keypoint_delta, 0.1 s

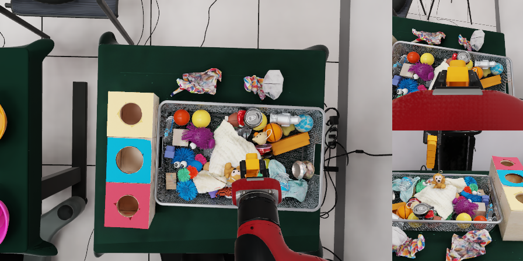R 143 732 -93, 6 78 62, 99 -12 6, 31. Camera 1031, 1 100 -1, 100 -1 0

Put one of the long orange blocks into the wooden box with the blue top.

R485500505529494506469501502
